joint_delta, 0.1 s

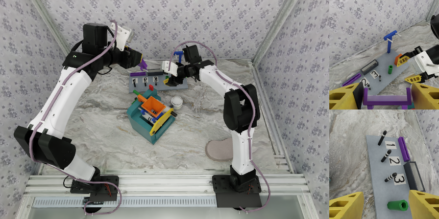R joints 22 123 103 -27 -35 -59, 485 -7 161, 30 74 -61, 93 -9 35, 46. L joints -18 92 100 -38 19 8, 433 120 362, 68 -54 -49, -59 -80 5, 49. Camera -112 -3 855, 50 1 -86, 0 -100 -1

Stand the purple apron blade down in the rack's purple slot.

R508553532489527493501 L504560547495429471458
